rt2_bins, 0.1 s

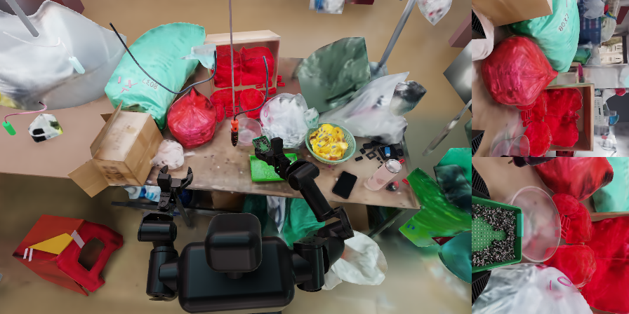R 617 -171 121, 81 31 -49, 32 -94 -7, 79. L 474 230 242, 96 -14 -25, -15 -99 0, 94. Camera -98 -15 1323, 48 -1 -88, -6 -100 -2

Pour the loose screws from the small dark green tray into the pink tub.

0 139 141 129 130 132 137 155 128 128 128 128 128 128 0
